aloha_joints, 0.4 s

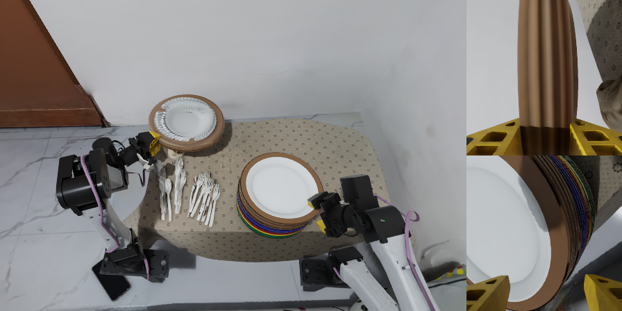R joints 16 38 44 -70 -15 74, 136 -226 169, 34 36 -87, -73 -48 -49, 55. L joints 20 104 30 63 66 99, 381 288 138, 69 -72 -8, -7 4 -100, 29. Camera -159 19 965, 51 1 -86, 5 -100 2
[0.344, 1.820, 0.529, 1.094, 1.145, 1.731, 0.31, 0.280, 0.666, 0.773, -1.215, -0.260, 1.297, 0.58]

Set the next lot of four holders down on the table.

[0.344, 1.820, 0.529, 1.094, 1.145, 1.731, 0.00, 0.295, 0.636, 0.647, -1.090, -0.254, 1.311, 0.58]
